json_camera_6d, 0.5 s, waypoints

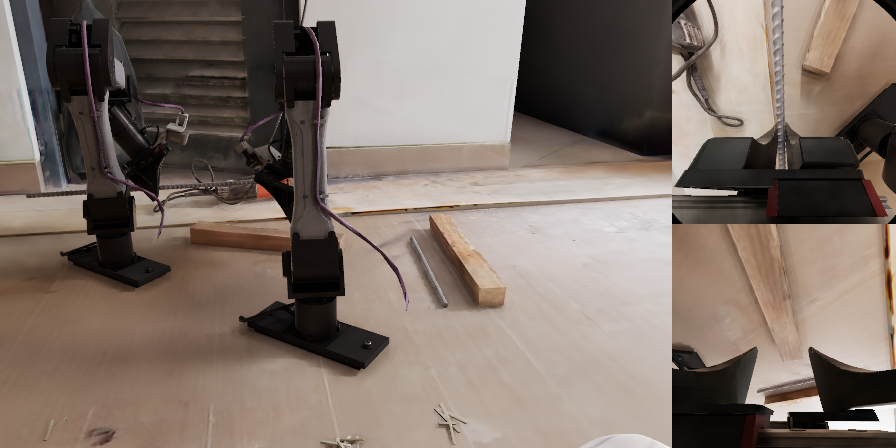R -71 -24 1127, -20 89 41, 43 -29 85, 82. L -399 -68 1220, 54 76 35, 11 35 -93, 10. Camera 464, 0 -93 -36
{"right": {"position": [-0.071, -0.024, 1.127], "rotation": [-0.880, -0.345, 0.327, 0.432, -0.292, 0.853], "gripper": 0.082}, "left": {"position": [-0.399, -0.068, 1.220], "rotation": [0.835, -0.541, -0.106, 0.110, 0.352, -0.929], "gripper": 0.010}}

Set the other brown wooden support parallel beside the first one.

{"right": {"position": [-0.127, -0.039, 1.143], "rotation": [-0.949, -0.272, 0.160, 0.250, -0.342, 0.906], "gripper": 0.083}, "left": {"position": [-0.400, -0.068, 1.220], "rotation": [0.835, -0.540, -0.107, 0.110, 0.353, -0.929], "gripper": 0.000}}
